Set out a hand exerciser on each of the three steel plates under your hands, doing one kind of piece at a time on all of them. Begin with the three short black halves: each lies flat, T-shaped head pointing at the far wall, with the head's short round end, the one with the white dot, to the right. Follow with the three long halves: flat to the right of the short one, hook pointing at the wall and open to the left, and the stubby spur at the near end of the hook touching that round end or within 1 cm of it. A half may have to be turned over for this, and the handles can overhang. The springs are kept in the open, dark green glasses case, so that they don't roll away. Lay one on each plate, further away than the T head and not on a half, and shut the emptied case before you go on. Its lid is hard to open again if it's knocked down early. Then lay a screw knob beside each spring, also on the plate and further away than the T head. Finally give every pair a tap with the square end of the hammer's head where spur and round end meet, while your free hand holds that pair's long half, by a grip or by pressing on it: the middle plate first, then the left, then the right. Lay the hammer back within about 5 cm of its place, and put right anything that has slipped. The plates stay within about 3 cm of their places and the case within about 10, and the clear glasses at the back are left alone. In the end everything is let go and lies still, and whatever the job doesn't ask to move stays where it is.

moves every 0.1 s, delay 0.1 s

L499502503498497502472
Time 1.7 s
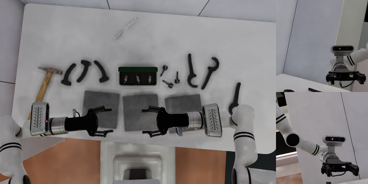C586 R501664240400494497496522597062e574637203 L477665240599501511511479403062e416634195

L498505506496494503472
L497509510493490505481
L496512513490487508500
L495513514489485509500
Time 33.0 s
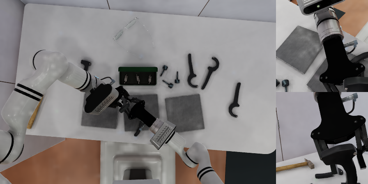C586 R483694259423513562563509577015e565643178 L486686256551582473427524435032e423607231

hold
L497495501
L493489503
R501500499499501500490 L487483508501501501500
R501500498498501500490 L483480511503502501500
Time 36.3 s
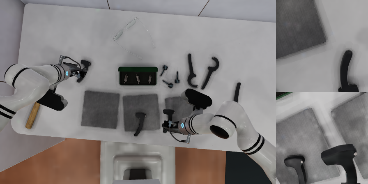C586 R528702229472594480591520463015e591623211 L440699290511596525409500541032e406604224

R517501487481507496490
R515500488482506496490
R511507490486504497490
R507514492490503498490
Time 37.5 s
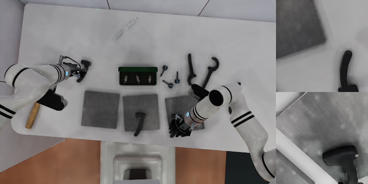C586 R536712223473585455586500449026e583624218 L440699290511596525409500541032e406604224

R501500498
R501500498
hold
R500495499
R500489499
R501483501
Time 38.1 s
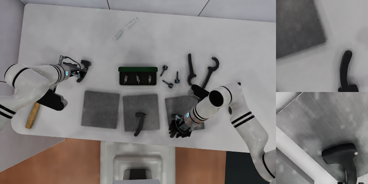C586 R535711223473585454586500450027e584623218 L440699290511596525409500541032e406604224

R502482502
R503484503
R502487503
R501490503
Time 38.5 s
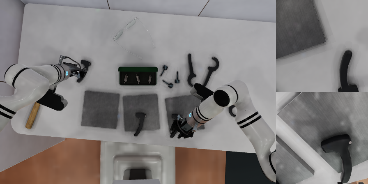C586 R536705223473585454586500450027e586622218 L440699290511596525409500541032e406604224

R500492502
R501492502
R501492503
R501492503
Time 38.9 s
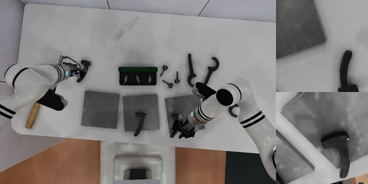C586 R537702224473585454586500450027e587620218 L440699290511596525409500541032e406604224

R500493503
R500494502
R500496501
hold
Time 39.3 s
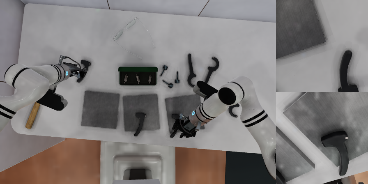C586 R537700225473585454586500450027e587619219 L440699290511596525409500541032e406604224

hold
hold
L500504499
L500509499
L500518497
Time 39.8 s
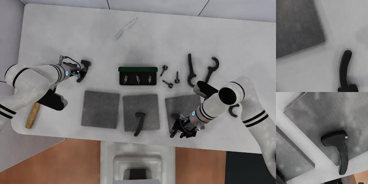C586 R537700225473585454586500450027e587619219 L440700290511596526409500541032e406605224

L500524497
L501526496
L501525497
L502522498
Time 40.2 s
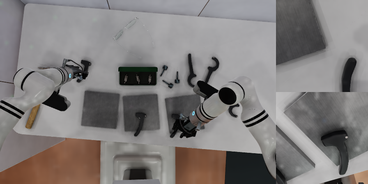C586 R537699225473585454586500450027e587619219 L439710289511596526409499541032e409609223

L501519498
L502514499
L502510499
L502506499500500499485
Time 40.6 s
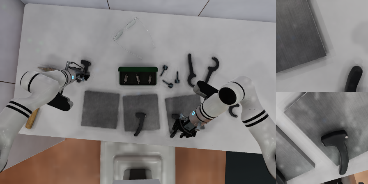C586 R537699225473585454586500450027e587619219 L439716289511596526409499541032e412612223

L502504500500500499485
L501502500499500499472
L502500499499500499480
L503499500500499499485
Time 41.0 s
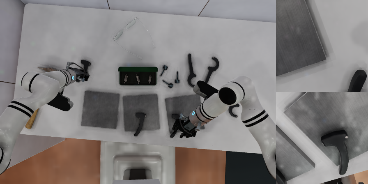C586 R537699225473585454586500450027e587619219 L439717289511596525409500541016e413613223

L502499500500500500485
L500500500500500500485
L501494500
L501489500
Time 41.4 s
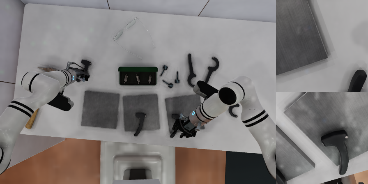C586 R537699225473585454586500450027e587619219 L440716288512596525409500541016e413612223

L499478499
L497469497
L496472498
L496478498
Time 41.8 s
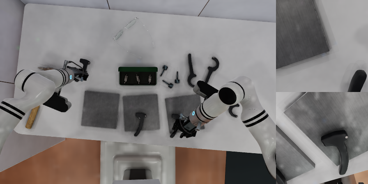C586 R537699225473585454586500450027e587619219 L440707288512596525409501541016e408609223

L498489498
L499496500
hold
hold
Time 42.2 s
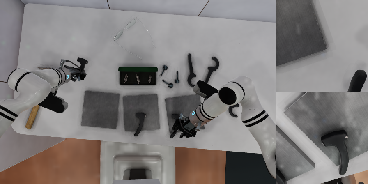C586 R537699225473585454586500450027e587619219 L439703288512596525409500541016e405606222

R503501505502500499505 L502500494
R506501510503499498505 L504500489
R511501519506499497500 L506501480500499500490
R515502525509498496500 L508501474500498501490
R518502528510498495500 L509501470500498501490
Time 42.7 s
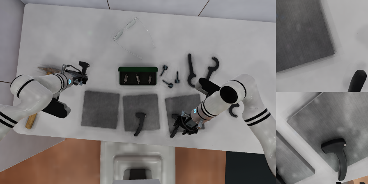C586 R540700229476588459587500451031e588618220 L442703282512596526408501539016e403607220

R517501528510498495500 L509501470500498501490
R518501528509498496500 L508501469
R518502528509498496500 L509501470500499500490
R519502528509499495500 L509501470500498500490
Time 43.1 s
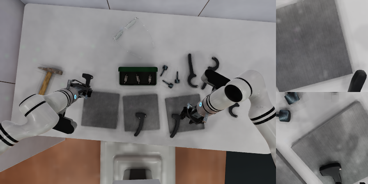C586 R547700240483594470588501453031e590615221 L446703270511596526407501536016e399608215

R518501528510499495500 L510501469500498500490
R517501527510498496500 L511501469500498500490
R518502527509498496500 L511501470499498500490
R519502527509498495500 L511501470499498501490
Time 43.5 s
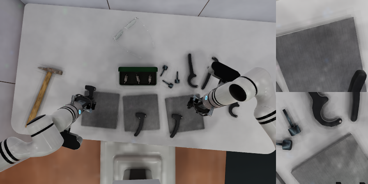C586 R555700252490598484590501456031e592612222 L450703256510596526405501532016e397613209

R518501528509499495500 L511501470500498500490e504517483
R518501528509498496500 L512501469e504519481
R518501528509498496500 L511501469500497500490
R519502527509499495500 L512501471
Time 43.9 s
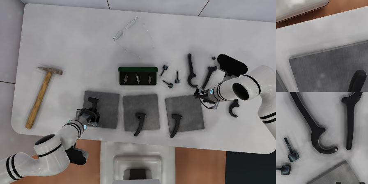C586 R562701263497600496591501458031e593610222 L454703244508596527404501528016e398618203

R519502527509499495500 L512502471500498500490
R519501527509498496500 L508509478
R519501527509498496500 L506517485
R515502520507499496500 L503521494
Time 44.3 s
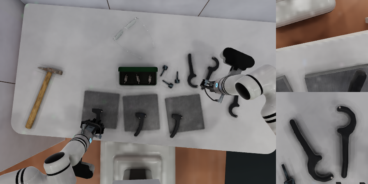C586 R569701274503600509592501460031e594610222 L457707236508596527404500527016e400623198

R511502513505499497500 L502521497
R506502506 L501515500
R504501501 L501509499
R502501499 L502503500500500500514
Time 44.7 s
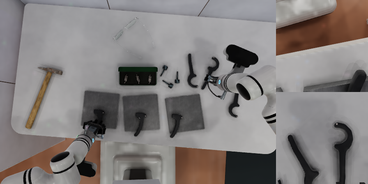C586 R572701277505599513592500461031e594610222 L457713235508596527404500526016e402625196

R502501499 L501501499500500500513e499498505
R501501499 L501500500500500500511e499497505
R501501499
R501501500
